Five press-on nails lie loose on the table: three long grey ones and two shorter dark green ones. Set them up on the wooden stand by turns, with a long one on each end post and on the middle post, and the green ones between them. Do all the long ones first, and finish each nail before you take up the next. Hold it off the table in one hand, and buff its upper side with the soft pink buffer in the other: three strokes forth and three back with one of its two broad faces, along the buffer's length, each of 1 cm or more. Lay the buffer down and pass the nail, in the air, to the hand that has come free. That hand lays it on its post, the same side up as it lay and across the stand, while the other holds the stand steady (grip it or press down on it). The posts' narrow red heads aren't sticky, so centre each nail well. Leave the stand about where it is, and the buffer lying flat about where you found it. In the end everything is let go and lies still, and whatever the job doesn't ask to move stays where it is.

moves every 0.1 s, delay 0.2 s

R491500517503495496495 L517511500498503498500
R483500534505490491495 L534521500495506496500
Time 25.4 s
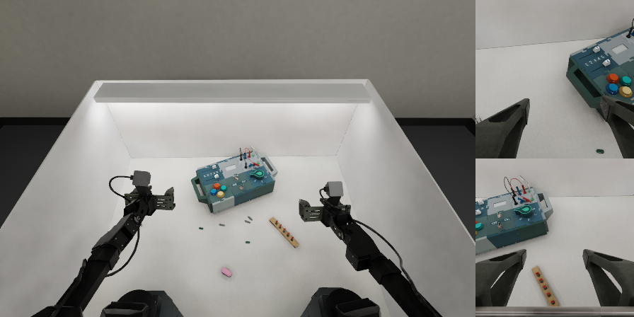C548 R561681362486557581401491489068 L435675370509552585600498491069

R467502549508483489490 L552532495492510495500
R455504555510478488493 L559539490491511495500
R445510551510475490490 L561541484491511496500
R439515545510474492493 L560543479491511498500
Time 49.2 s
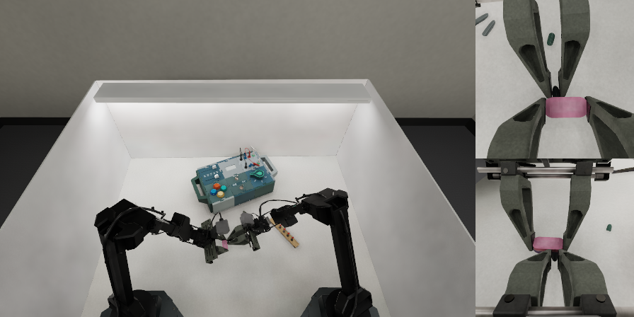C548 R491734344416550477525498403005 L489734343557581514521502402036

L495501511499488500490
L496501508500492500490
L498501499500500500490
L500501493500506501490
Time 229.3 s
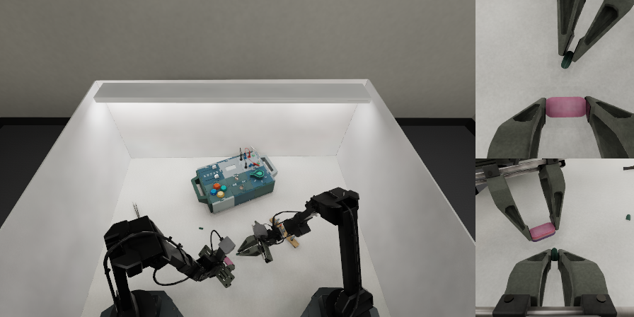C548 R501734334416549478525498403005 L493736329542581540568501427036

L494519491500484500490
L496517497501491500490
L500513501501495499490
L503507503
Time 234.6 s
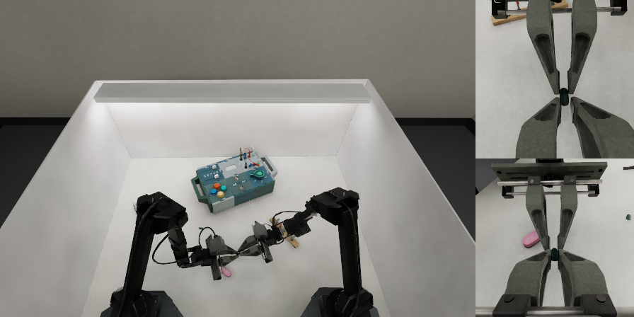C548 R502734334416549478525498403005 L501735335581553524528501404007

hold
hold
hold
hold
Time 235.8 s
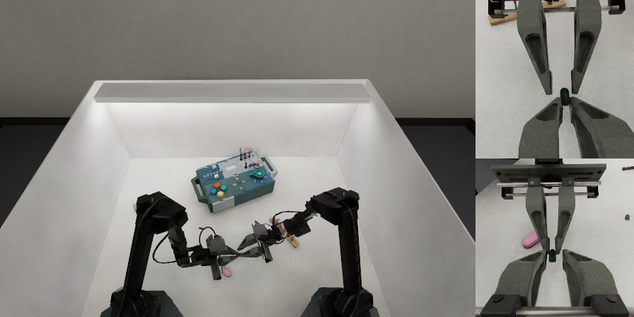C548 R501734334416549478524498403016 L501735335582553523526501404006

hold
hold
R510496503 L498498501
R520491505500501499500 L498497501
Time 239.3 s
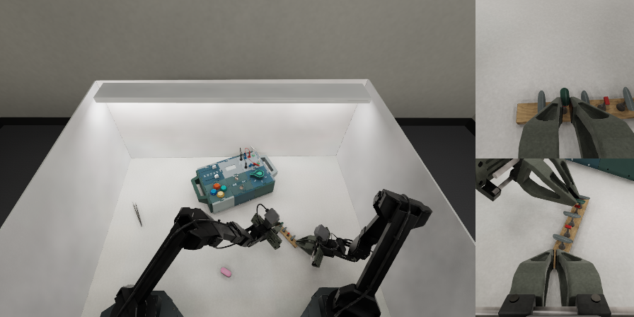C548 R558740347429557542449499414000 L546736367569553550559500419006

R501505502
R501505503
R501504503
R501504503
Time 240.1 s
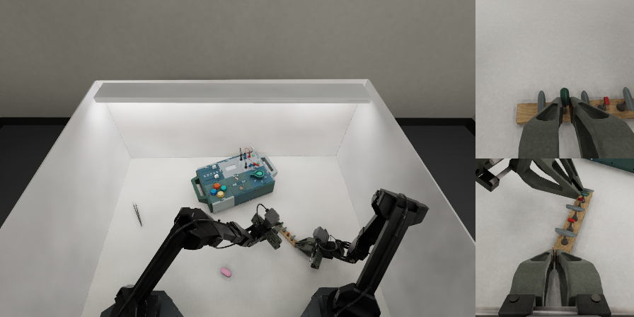C548 R558743347429557541449498414000 L546736367568553550559500419006

R500500500500500500500
hold
hold
R500501500
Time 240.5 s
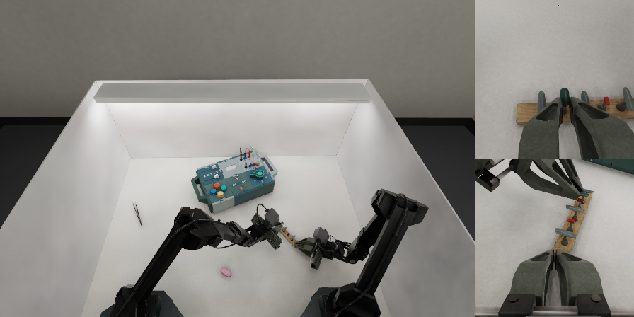C548 R558743347428556542449498414000 L546736367568553550559500419006

R500502500
R500502500
R500502500
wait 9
L499501500
L499503500
L498506500
L499507500
L499508499
L498509498499499501496
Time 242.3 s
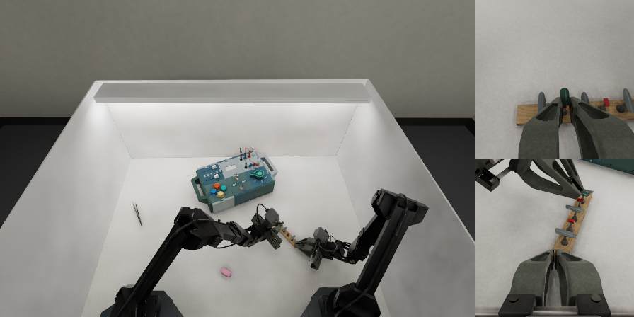C548 R558743347428555542449498414000 L546736367569552550559500419006

L497510499
L498510498
L498510497
L498510497
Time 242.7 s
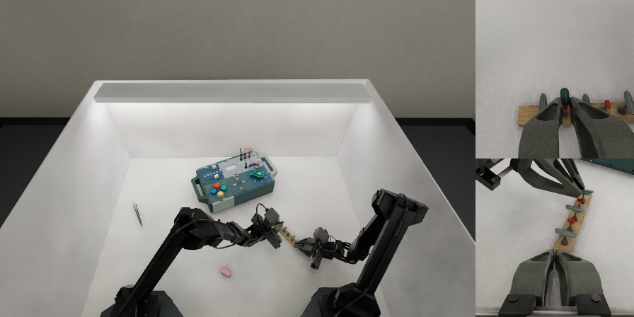C548 R558743347428555542449498414000 L546735367569552551560500420006

L498510497
R499502499 L498510497
L498508498
L499505499
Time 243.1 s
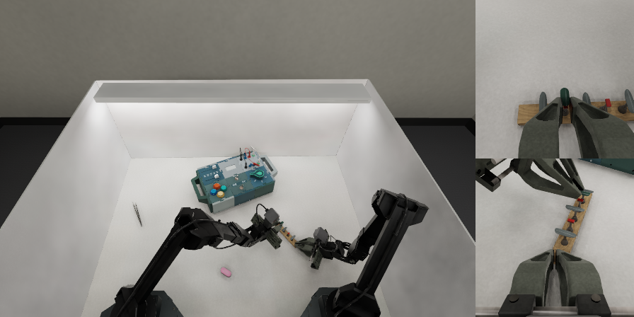C548 R558743347428555542449498414000 L546736367568552551560500420006

L500504499
L499502500
hold
hold
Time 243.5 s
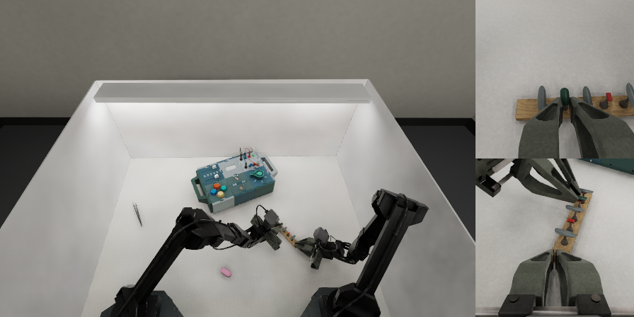C548 R558743347428555542449498414000 L545738367568553551560500420006

hold
L501500500
L500502500
L501502500
L500503500
L500502500
L500502500
L499503500
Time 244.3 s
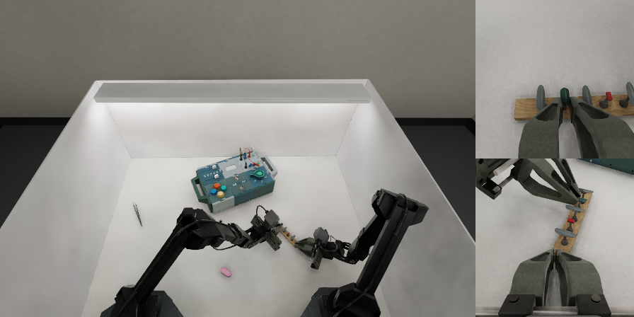C548 R558743347428555542449498414000 L546738366568553551560500420006

L499504500
L499504500
L500500500
hold
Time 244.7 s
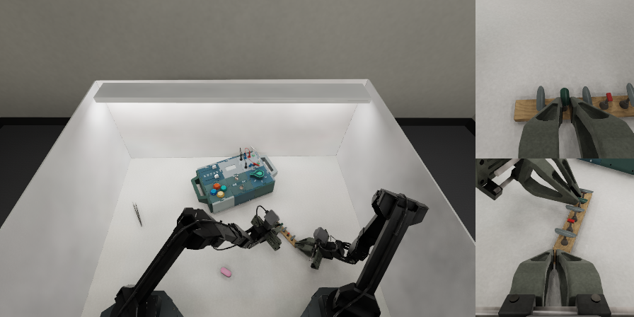C548 R558743347428555542449498414000 L546739367568552551560500420006

hold
hold
L500499501500500500514
L500501499500500500509
L500500500500500500505
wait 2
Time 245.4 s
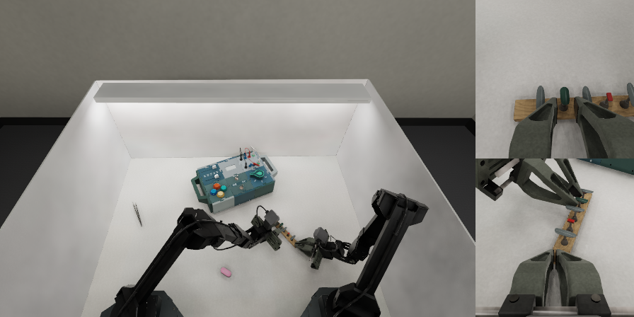C548 R558743347428555542449498414000 L546739367568553551560500420015

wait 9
R500491500 L495495497
R500481500 L491488493
R489470503501499500514 L479482485499499501506
R477466504501498501507 L471477480499497501506
R452477508501494502506 L463482473497494503514
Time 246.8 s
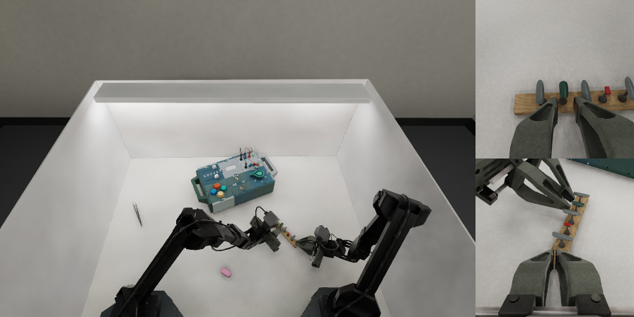C548 R558740348429556542448498415001 L544738365568554550560500420015

R434489512502493503500 L458490467496492505511
R423497514502492503506 L455496464494491507516
R423501516502493504505 L454498464493491507511
R424501519502494504508 L453499466493490507516
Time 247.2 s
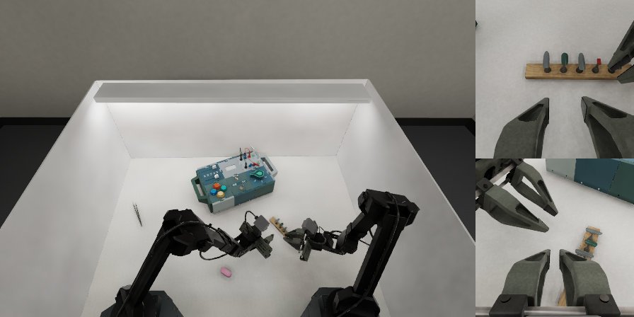C548 R542733350425554539453498412009 L531734356561558553565500424032

R425502519502495504506 L453500467493490507511
R423502519502495504508 L454501465493490507515
R423502519502495505505 L453500466492490507510
R422503517502495505500 L455501467492491507506
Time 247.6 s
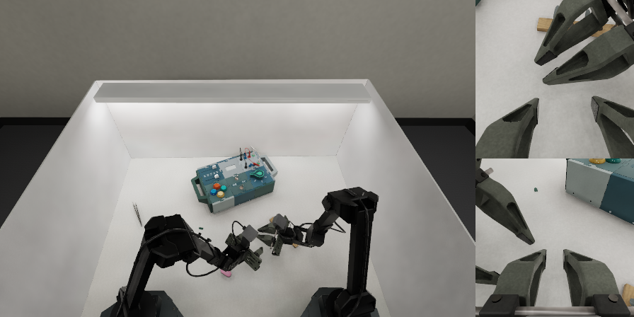C548 R516734355420550533460498408019 L517733344550567555573500432052

R421502516503495505500 L456501469492490506500
R420502514503495505500 L456502470492490507500
R420501513502495505500 L456502469491490507500
R431498513502496504500 L462507473492492506500
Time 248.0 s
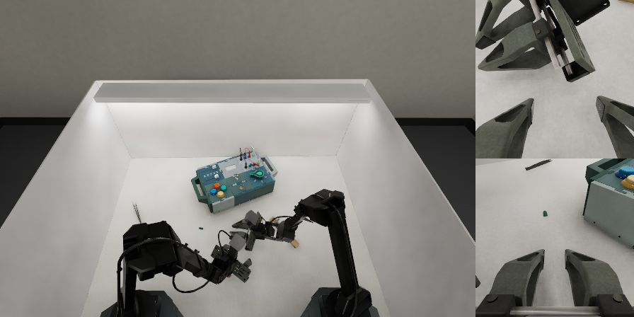C548 R490737360416546529466498406022 L503733333540574554581500441060

R442497510503496504500 L468513478493493505500
R464495508502498503500 L478517486496496504500
R481493505 L486518492497498502500
R490492503 L489515496498499502500
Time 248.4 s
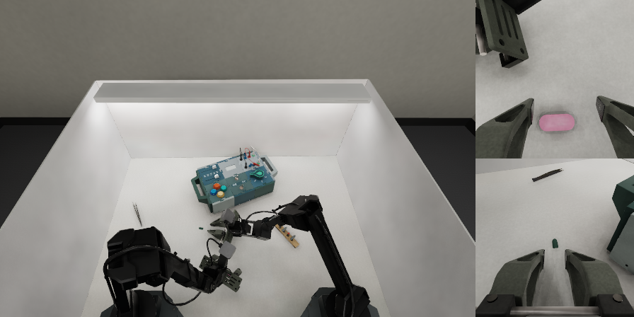C548 R470739362414543526470498405022 L494734325532580551585499447060

R492491502 L489510496499500503500
R492491502 L490507496499500503500
R492491501 L489506497499499503500
R493492501 L490506497499499503500
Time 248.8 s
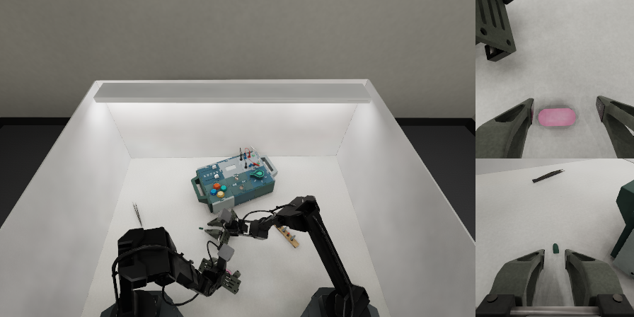C548 R467740363413543526471498404022 L493737324532580550586498448060

R495495500 L491506497499499503500
R497495501 L493504497
R498496501 L495503498
R500497500 L498501499
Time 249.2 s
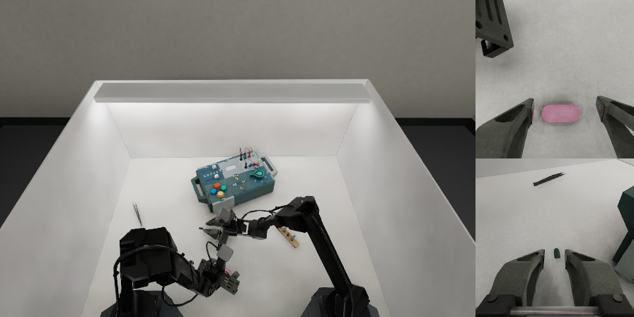C548 R466739363413542526471498404022 L491738324530581550586499449060

R500497500
R499497501
R499497501
hold
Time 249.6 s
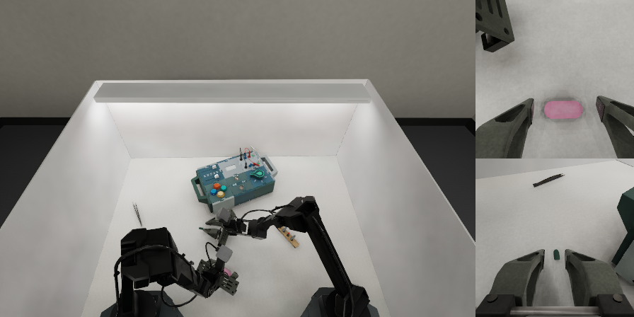C548 R465738363413542526471498404022 L491738323529581550586500449060

hold
hold
hold
hold
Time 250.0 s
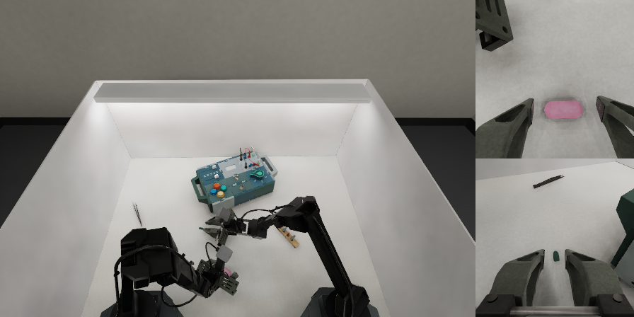C548 R465738363413541526471498404022 L491738323529581550586500449060

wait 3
L499508500500502500500
L500515499500504499500
L499516500500503499500
L499515502
L499509502
L500504502
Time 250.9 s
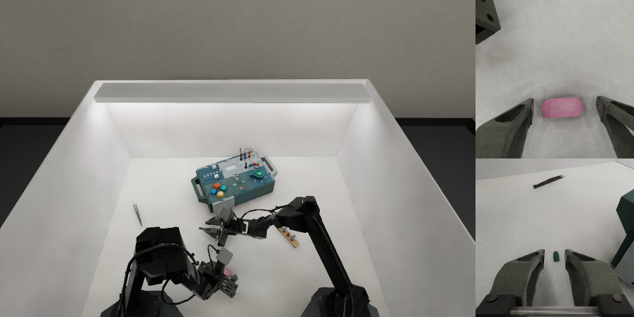C548 R465738363413541526471498404022 L491742322531582549584500446060

L501500502
L501499502
L500499502
L500499502
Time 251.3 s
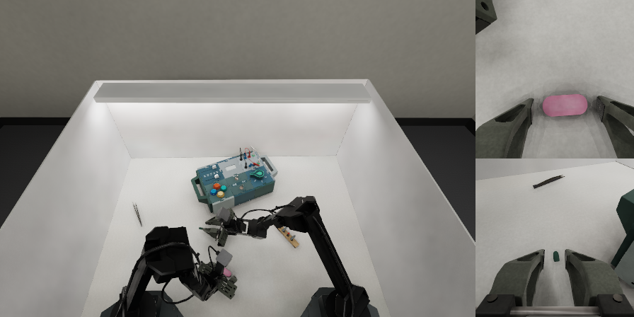C548 R465738363413541526471498404022 L490745322531582548583501445060

L501499502
L501499502
hold
hold
hold
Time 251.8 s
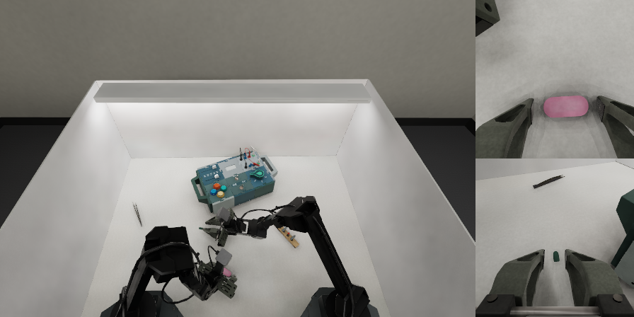C548 R465738363413541526471498404022 L490745323531582549584500446060

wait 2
L501500500500500500460
L501500500500500500460
L501500500500500500460
L501500500500500500465
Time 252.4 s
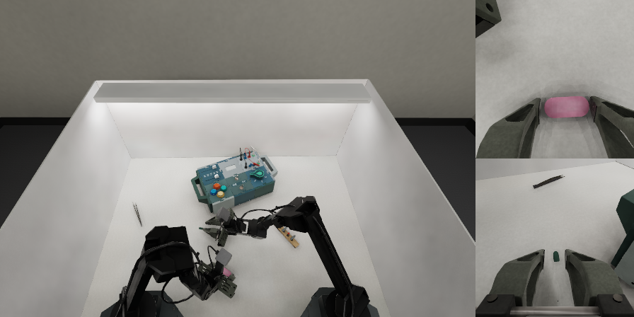C548 R465738363413541526471498404022 L490745323531582549584500446041

L502499500500500500465
L501500500500500500465
L499492500
L499483502500502500490
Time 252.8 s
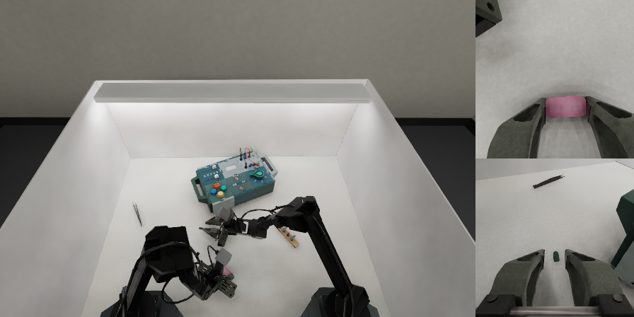C548 R465738363413541526471498404022 L490745323531582549584500446036

R501501500 L488483513502505499490
L475488521503507499490
R501502500 L467494527503508498490
R500502500 L467496526503510498490
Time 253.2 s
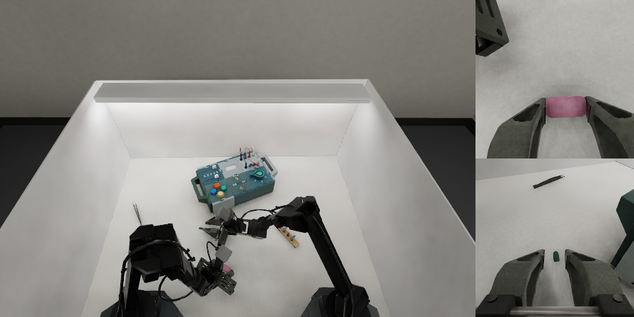C548 R465738363413541526471498404022 L489740326534580549582500443036

R501503500 L468498525503511497490
R501503500 L468499524503511497490
R501503501 L468501523502511498490
R501504500 L467502522501511498490
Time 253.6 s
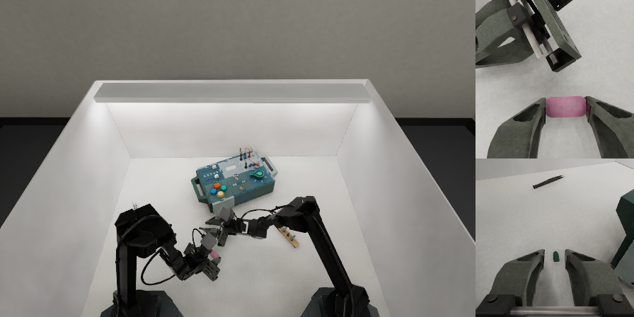C548 R465738363413541526471498404022 L478738337542576549575501434036

R501505501 L469501522501512497490
R500505500 L470500524502512497490
R501506500 L471500526503513496490
R502507500 L470500527502513496490
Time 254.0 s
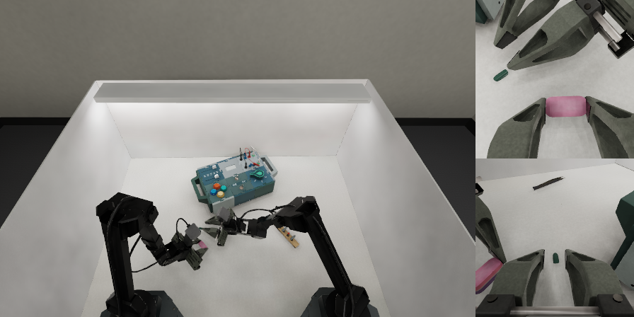C548 R465737364412541526471498404022 L466738346550574546566501425036

R503510500 L469499530502513496490
R503512500 L467500530502514496490
R502515501 L478501519502510498490
R502516502 L489501508501506499490
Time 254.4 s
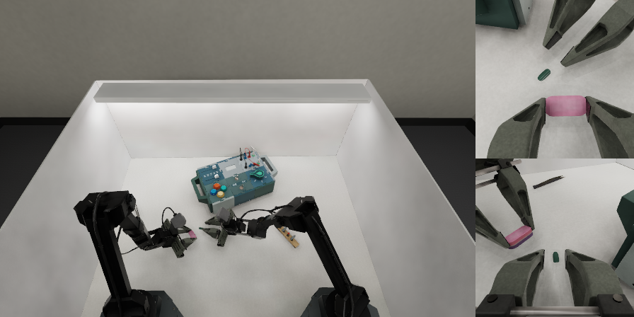C548 R465739363412541526471498404022 L455737357560569540555501416036

R503513501 L499501501500503499490
R502507501
R502505501
R503504502
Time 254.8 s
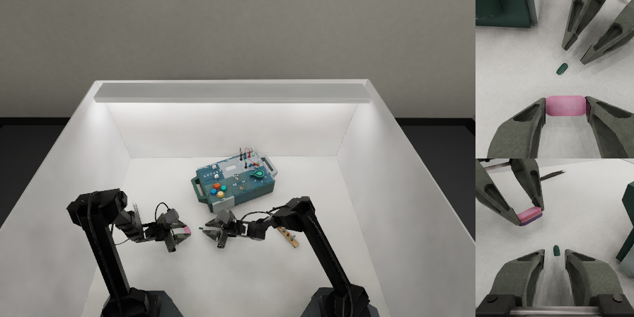C548 R465742363412541525471498404022 L450737360563568537549502413036

R503504502
R503505501
R501502501
hold
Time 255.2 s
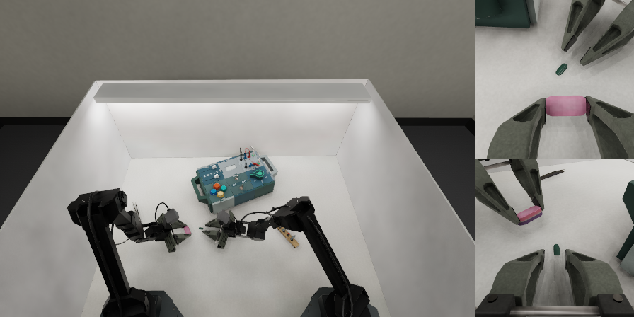C548 R465743363412541525471498404022 L450737360564568536549501413036

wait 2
R498500503501498501500
R496501504500497500500
R494501505500496500500
R494503505500495500500
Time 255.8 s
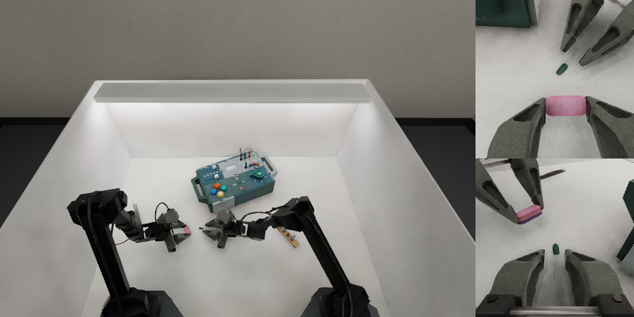C548 R464743364412541525472499404022 L450738360564568536549501413036

R495504503500496500500
R497503502
R498502500
hold
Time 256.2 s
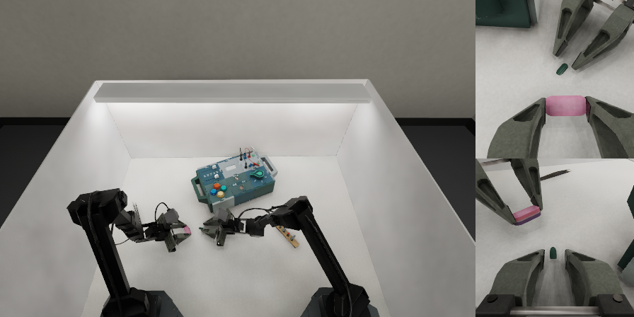C548 R463744365411540520477499403022 L450738360564568537549501413036

hold
hold
hold
hold
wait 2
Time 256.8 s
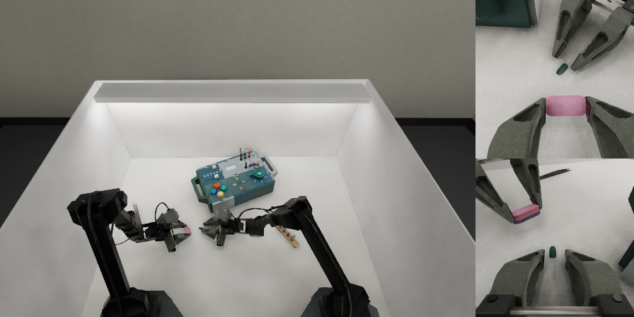C548 R462745365411540520477499403022 L450738360564568537549501413036

R500501500
R500502501
R500503500
R500503500
R500504499
R501505499
R501506499
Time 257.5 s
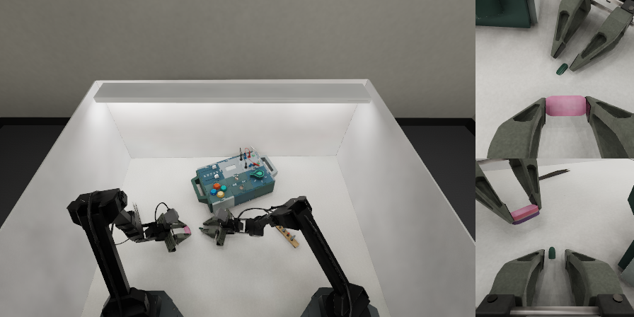C548 R462745366411540520477499403022 L450738360564568537549501413036

R501507499
R500500500
R500500500500500500500
R500499500
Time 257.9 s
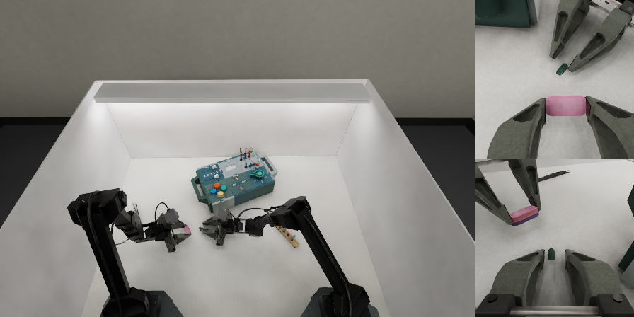C548 R462745366410539520477498403022 L450738360564568537549501413036

hold
R500497499
R501494499
R500495498
R500494497
R498494495500499499500
R498495494
R497496494
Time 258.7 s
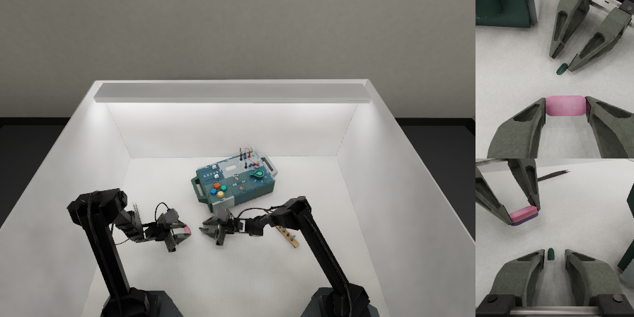C548 R462745366411540521477498403022 L450738360564568537549501413036

R497495493
R496495493
R496495493
R497495494
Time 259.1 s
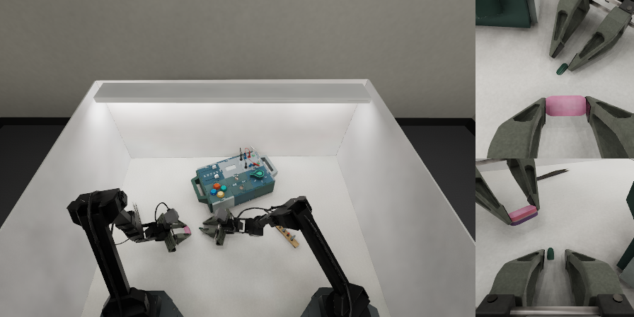C548 R462745366411540521477498403022 L450738360564568537549501413036

R498495494
R498495496
R498496499
hold
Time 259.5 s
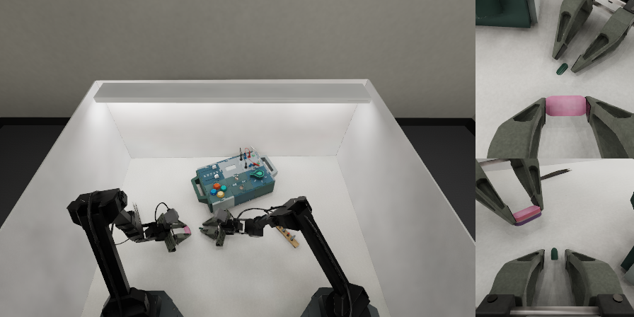C548 R462744365411541520477498403022 L450738360564568537549501413036

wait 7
R500502500
R500503500
R501505500
R500504500
R500506500
